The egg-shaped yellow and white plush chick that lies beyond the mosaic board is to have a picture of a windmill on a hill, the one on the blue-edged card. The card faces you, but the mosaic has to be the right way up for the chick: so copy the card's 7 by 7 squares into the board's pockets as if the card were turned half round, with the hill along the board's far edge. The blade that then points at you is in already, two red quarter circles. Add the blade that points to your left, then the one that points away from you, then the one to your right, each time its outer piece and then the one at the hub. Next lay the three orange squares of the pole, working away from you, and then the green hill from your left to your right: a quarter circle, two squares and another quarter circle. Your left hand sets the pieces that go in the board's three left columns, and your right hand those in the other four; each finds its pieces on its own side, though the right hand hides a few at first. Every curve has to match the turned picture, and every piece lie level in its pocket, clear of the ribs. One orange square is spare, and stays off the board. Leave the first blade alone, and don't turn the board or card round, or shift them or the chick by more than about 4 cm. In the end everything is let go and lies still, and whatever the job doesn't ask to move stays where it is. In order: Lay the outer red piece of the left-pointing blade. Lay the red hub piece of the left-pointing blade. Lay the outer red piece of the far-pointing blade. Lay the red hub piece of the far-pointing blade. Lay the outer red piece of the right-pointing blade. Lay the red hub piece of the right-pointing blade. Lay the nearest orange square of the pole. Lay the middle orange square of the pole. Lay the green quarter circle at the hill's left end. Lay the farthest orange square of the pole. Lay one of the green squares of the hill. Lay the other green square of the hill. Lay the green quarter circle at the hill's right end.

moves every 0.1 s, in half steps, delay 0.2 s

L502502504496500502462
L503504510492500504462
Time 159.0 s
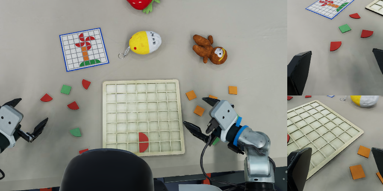C569 R545700316432544559563494577082e571677243 L442705317545544578583511445082e429684235

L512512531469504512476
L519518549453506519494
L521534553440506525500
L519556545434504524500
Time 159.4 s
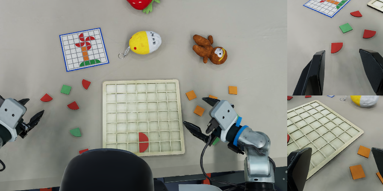C569 R545700316432544559563494577082e571677243 L444705321544553572581511443045e426682242

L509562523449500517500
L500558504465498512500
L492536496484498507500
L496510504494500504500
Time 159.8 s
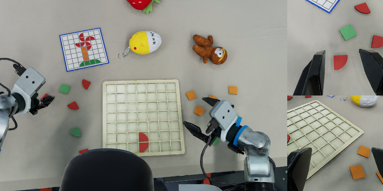C569 R545700316432544559563494577082e571677243 L448711329539577551578502437045e424676262

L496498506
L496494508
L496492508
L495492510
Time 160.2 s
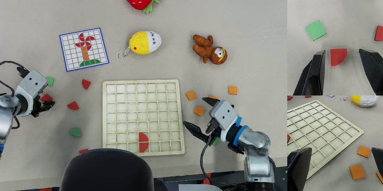C569 R545700316432544559563494577082e571677243 L448715328538580546578499437045e425676264

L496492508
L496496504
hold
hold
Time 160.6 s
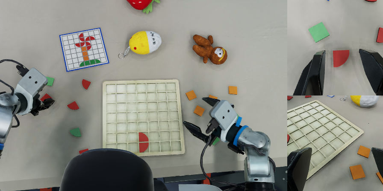C569 R545700316432544559563494577082e571677243 L448714329538580547578500437045e425676264

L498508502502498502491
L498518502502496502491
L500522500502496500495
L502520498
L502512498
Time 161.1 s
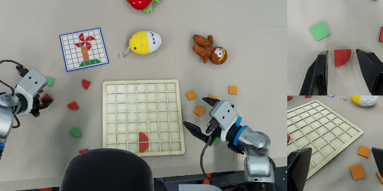C569 R545700316432544559563494577082e571677243 L447715329536580548579501438037e425677264

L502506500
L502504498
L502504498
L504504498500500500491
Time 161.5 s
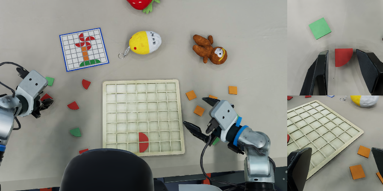C569 R545700316432544559563494577082e571677243 L447717329536580548579501439037e425678264

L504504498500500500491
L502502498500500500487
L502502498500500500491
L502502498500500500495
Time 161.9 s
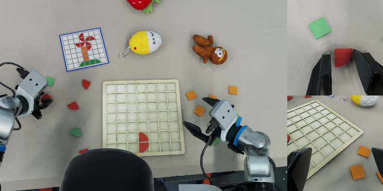C569 R545700316432544559563494577082e571677243 L447717329536580548579501439027e425678264

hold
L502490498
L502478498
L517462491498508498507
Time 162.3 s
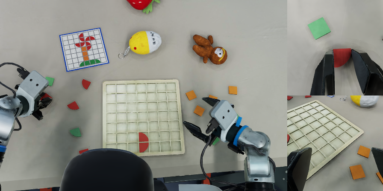C569 R545700316432544559563494577082e571677243 L447717329536580549579502439024e425678264

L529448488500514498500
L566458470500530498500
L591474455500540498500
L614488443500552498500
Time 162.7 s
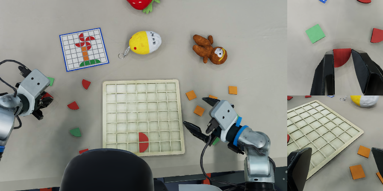C569 R545700316432544559563494577082e571677243 L450712327538580546576502435024e424676264

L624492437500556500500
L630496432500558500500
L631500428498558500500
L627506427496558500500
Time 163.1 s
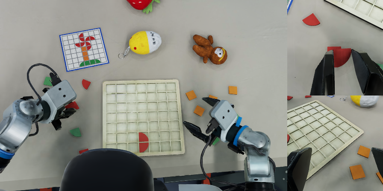C569 R545700316432544559563494577082e571677243 L470709318550580534553503415024e426676266

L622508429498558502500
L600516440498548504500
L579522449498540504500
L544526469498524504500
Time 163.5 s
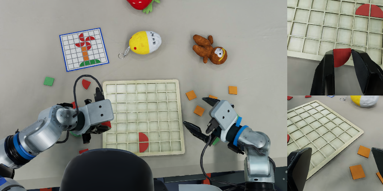C569 R545700316432544559563494577082e571677243 L493708307560579514520502402024e432678274

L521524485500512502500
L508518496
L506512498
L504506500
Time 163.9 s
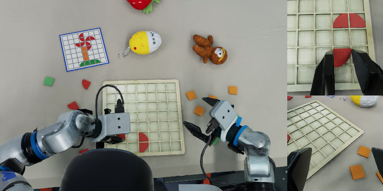C569 R545700316432544559563494577082e571677243 L500712301560580505506501400024e437680277

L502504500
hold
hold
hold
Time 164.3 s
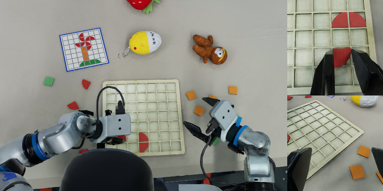C569 R545700316432544559563494577082e571677243 L501713301560580505506501400024e437680277

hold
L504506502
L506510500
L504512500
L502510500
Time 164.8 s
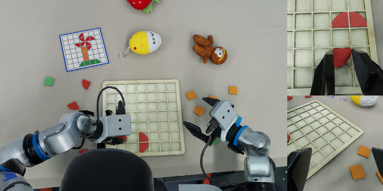C569 R545700316432544559563494577082e571677243 L501714301560580505506502400024e437680277

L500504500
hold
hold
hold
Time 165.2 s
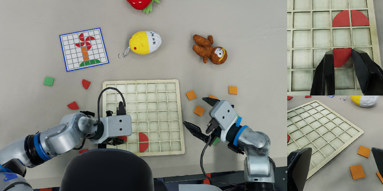C569 R545700316432544559563494577082e571677243 L501715301560580505506502400024e437681276

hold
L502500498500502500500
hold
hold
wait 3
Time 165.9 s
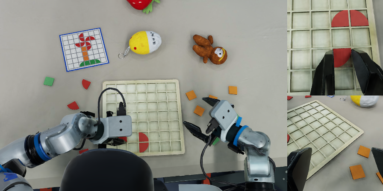C569 R545700316432544559563494577082e571677243 L501716301560580504505502400024e437681276

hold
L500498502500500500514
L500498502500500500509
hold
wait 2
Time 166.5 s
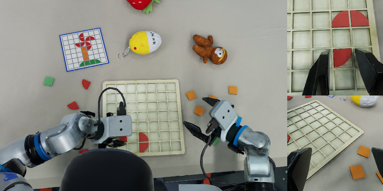C569 R545700316432544559563494577082e571677243 L501715301560580505505502400033e437681277

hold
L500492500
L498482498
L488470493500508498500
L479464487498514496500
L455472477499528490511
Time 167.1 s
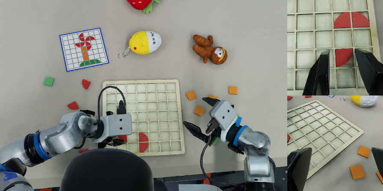C569 R545700316432544559563494577082e571677243 L501714301560580505505503400033e436680277

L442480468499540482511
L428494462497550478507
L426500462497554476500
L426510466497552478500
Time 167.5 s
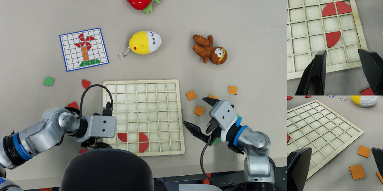C569 R545700316432544559563494577082e571677243 L491710297564577494488502401043e428675272

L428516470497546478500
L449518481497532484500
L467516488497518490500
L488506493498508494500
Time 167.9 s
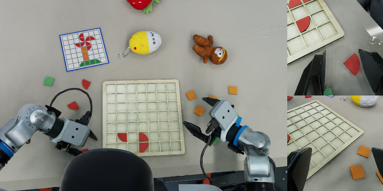C569 R545700316432544559563494577082e571677243 L479713291567569472460503409044e423673266

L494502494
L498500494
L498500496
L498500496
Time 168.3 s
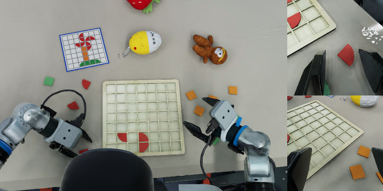C569 R545700316432544559563494577082e571677243 L477714291568567468454505411044e424674266

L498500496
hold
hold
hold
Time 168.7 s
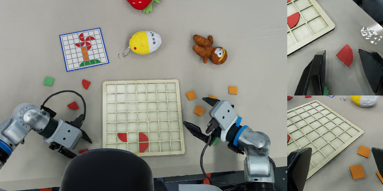C569 R545700316432544559563494577082e571677243 L476714290568566468454504411044e424674266

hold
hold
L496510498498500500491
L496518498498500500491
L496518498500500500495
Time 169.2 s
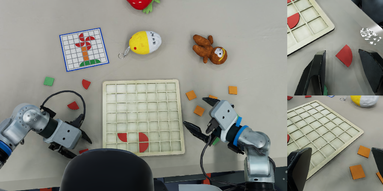C569 R545700316432544559563494577082e571677243 L476714290568566468455504411042e424674265

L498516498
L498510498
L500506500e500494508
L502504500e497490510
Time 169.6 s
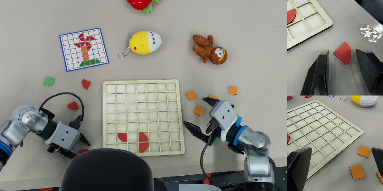C569 R545700316432544559563494577082e571677243 L476716290569565467455503411036e424675265

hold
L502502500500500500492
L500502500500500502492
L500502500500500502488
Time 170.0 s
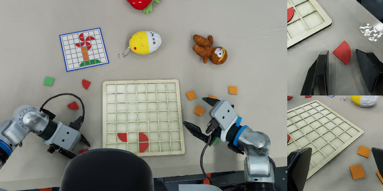C569 R545700316432544559563494577082e571677243 L476717290568565467454503411034e424674266

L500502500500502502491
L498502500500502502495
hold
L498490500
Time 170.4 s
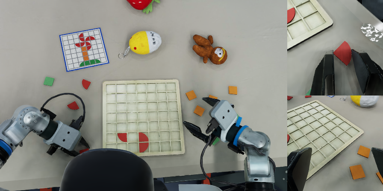C569 R545700316432544559563494577082e571677243 L476717290568566467454504411024e424674266

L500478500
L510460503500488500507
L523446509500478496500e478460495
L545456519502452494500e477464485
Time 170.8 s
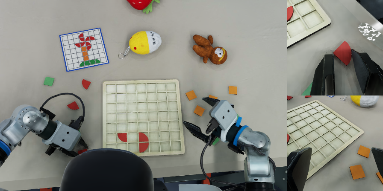C569 R545700316432544559563494577082e571677243 L475716289567567467455502411024e423672266

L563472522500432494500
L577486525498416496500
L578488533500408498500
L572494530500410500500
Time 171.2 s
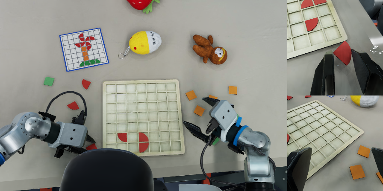C569 R545700316432544559563494577082e571677243 L483710293574566490484503401024e420668263

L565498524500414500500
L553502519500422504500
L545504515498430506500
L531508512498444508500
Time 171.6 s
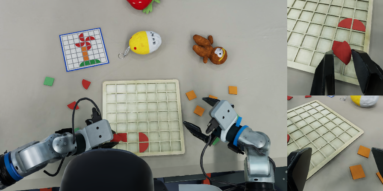C569 R545700316432544559563494577082e571677243 L497708299570564532539503408024e427678264

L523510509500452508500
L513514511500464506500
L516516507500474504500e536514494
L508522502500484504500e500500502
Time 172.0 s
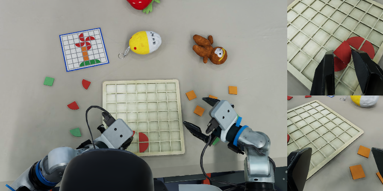C569 R545700316432544559563494577082e571677243 L504709302554565554569503427024e445693263

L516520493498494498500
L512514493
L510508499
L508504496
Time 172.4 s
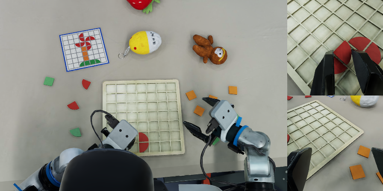C569 R545700316432544559563494577082e571677243 L505713303546567558575505435024e448695262

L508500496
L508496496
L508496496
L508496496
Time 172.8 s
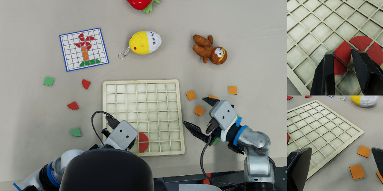C569 R545700316432544559563494577082e571677243 L505714303546567559576505435024e448695262

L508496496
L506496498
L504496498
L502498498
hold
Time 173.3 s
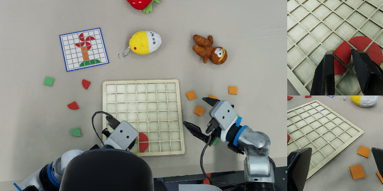C569 R545700316432544559563494577082e571677243 L505714303546567559576505435024e448695262

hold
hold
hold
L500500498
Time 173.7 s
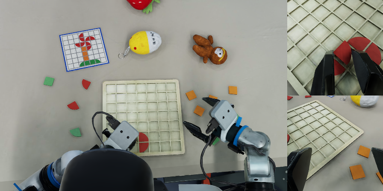C569 R545700316432544559563494577082e571677243 L506714303546566559576505435024e448695262

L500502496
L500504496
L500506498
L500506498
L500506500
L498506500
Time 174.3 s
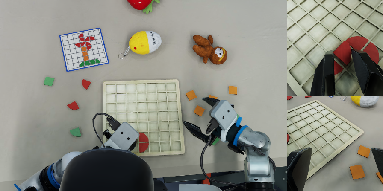C569 R545700316432544559563494577082e571677243 L506714302547566559576504435024e448695261

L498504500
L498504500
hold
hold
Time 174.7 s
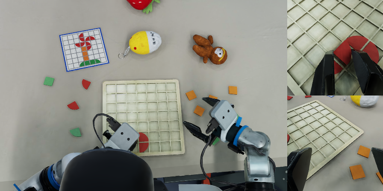C569 R545700316432544559563494577082e571677243 L506715302547566559575504435024e447695261

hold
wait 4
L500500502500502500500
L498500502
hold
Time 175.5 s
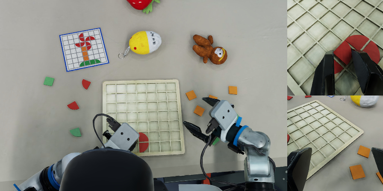C569 R545700316432544559563494577082e571677243 L506715302547566558576504435024e447695261

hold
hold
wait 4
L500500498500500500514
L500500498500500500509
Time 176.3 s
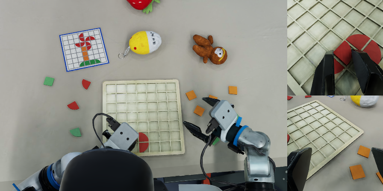C569 R545700316432544559563494577082e571677243 L506715302547566558575504434024e447695261

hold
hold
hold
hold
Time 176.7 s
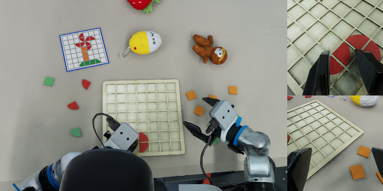C569 R545700316432544559563494577082e571677243 L506715302547566558575504434033e447695262

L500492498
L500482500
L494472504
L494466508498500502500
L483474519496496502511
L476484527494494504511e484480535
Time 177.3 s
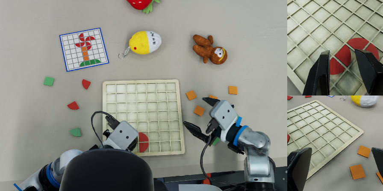C569 R545700316432544559563494577082e571677243 L505712303547566559576505435033e448694263

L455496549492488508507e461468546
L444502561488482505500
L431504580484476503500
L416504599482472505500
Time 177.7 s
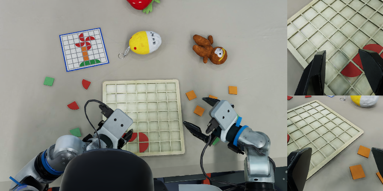C569 R545700316432544559563494577082e571677243 L500708310541569560578506438044e446691269

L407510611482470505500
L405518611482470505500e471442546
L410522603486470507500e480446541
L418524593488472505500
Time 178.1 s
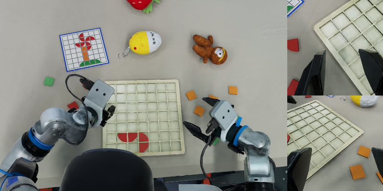C569 R545700316432545559563494577082e571677243 L486710326530576557586503450044e441684276

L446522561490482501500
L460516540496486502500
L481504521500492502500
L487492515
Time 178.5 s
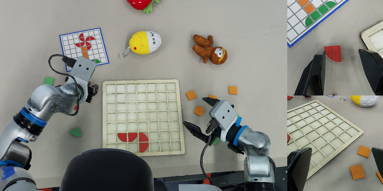C569 R545700316432545559563494577082e571677243 L475715339521582554592502461044e439677282

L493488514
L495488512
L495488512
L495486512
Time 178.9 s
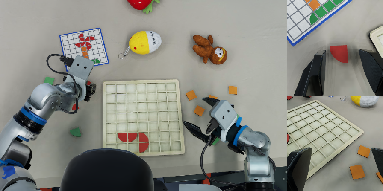C569 R545700316432545559563494577082e571677243 L473716340519582553593502463044e439677283

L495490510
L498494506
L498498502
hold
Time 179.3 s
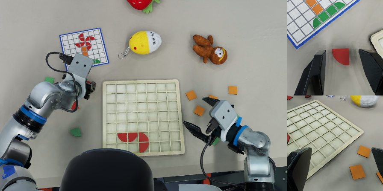C569 R545700316432545559563494577082e571677243 L473715341519582555593503464044e440676283

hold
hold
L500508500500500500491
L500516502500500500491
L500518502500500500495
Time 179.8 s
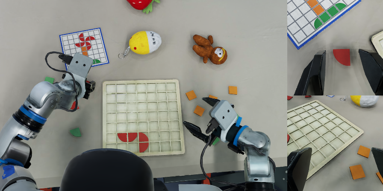C569 R545700316432545559563494577082e571677243 L473715341519582555593503464042e440676283

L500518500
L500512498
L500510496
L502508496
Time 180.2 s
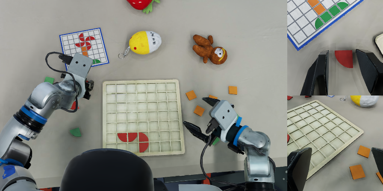C569 R545700316432545559563494577082e571677243 L472716342518581555593503464036e440677283

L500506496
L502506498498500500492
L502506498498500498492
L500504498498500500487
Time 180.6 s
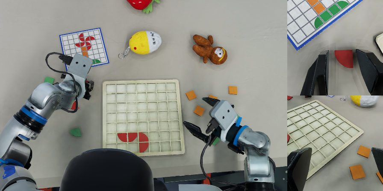C569 R545700316432545559563494577082e571677243 L472717342518581555593503464034e440677283

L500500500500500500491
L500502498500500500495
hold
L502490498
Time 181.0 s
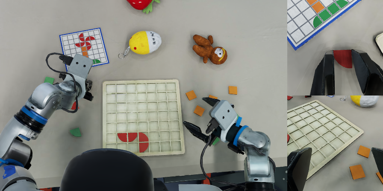C569 R545700316432545559563494577082e571677243 L473717342519582555593502464024e440677283

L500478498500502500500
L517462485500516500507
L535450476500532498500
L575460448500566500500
